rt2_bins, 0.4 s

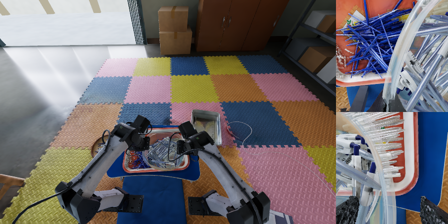R 238 -103 183, 26 13 -96, -1 -99 -14, 62. L 239 122 202, 20 -8 -98, 0 -100 8, 3. Camera -51 -34 862, 63 4 -77, 3 -100 -2

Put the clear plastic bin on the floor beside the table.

0 129 128 130 128 128 128 88 128 128 128 128 128 128 255
